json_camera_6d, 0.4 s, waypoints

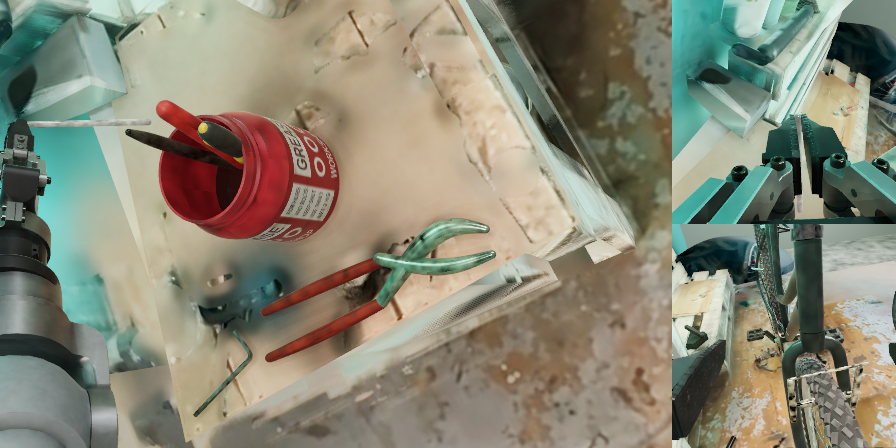R 501 54 252, -8 -90 42, 87 -27 -41, 100. L -266 -78 657, -23 -69 68, 36 -71 -60, 4. Camera 689, -47 -5 -88
{"right": {"position": [0.501, 0.054, 0.252], "rotation": [-0.487, -0.331, -0.809, 0.870, -0.269, -0.414], "gripper": 0.100}, "left": {"position": [-0.266, -0.078, 0.657], "rotation": [-0.904, -0.110, -0.413, 0.361, -0.713, -0.601], "gripper": 0.004}}

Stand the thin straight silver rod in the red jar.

{"right": {"position": [0.501, 0.054, 0.252], "rotation": [-0.487, -0.331, -0.809, 0.870, -0.269, -0.414], "gripper": 0.100}, "left": {"position": [-0.228, -0.041, 0.575], "rotation": [-0.688, -0.231, -0.687, 0.681, -0.533, -0.502], "gripper": 0.000}}
